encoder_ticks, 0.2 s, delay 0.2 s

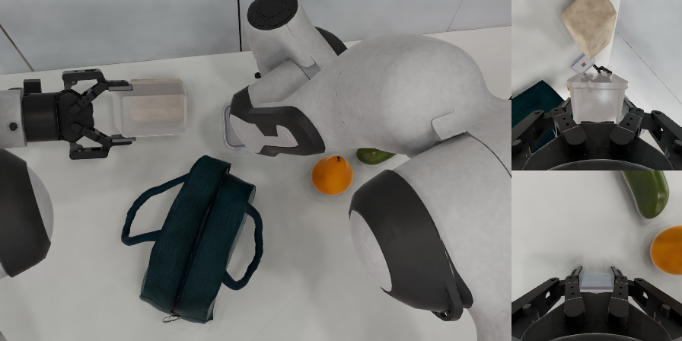R joints 20 32 -4 -115 -13 142 74, 569 -117 24, -2 -19 -98, -100 3 1, 43. L joints 0 36 18 -113 -79 86 -32, 555 174 136, 6 -97 -22, 75 -10 65, 74. Camera 99 20 1017, 35 -4 -93, -11 -99 0
2272,2417,2000,739,1898,3669,2886,43,2050,2461,2257,757,1149,3027,1683,74

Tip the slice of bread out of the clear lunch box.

2269,2426,1996,751,1876,3674,2865,3,2054,2452,2261,743,1178,3003,1678,34
